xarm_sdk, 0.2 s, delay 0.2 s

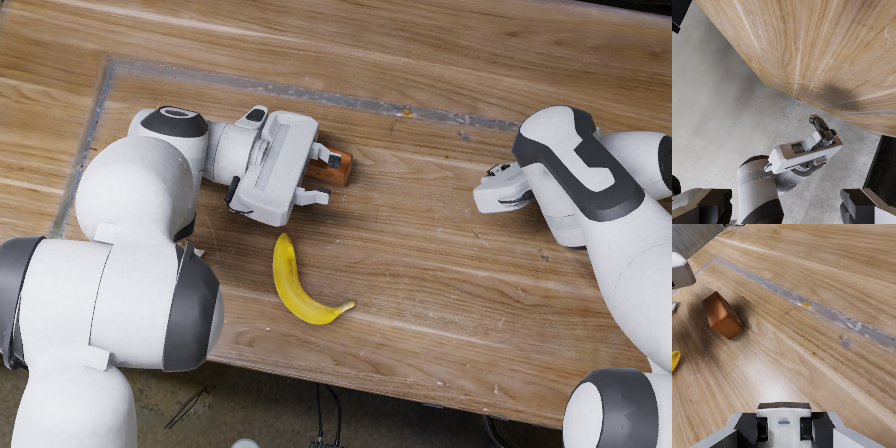R 633 -162 122, 13 61 -78, 69 -62 -37, 27. L 571 84 159, -6 -100 -1, 90 -5 -42, 60. Camera 155 -5 1285, 30 5 -95, 18 -98 0
right.set_servo_cartesian([633.3, -162.4, 121.8, -154.3, -30.1, 34.3])
right.set_gripper_position(293)
left.set_servo_cartesian([570.7, 83.8, 158.8, -91.3, 64.9, 175.2])
left.set_gripper_position(654)

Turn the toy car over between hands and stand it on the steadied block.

right.set_servo_cartesian([607.9, -100.2, 154.1, -136.4, -46.4, 29.6])
right.set_gripper_position(0)
left.set_servo_cartesian([569.5, 78.7, 163.9, -90.2, 64.4, 179.6])
left.set_gripper_position(669)
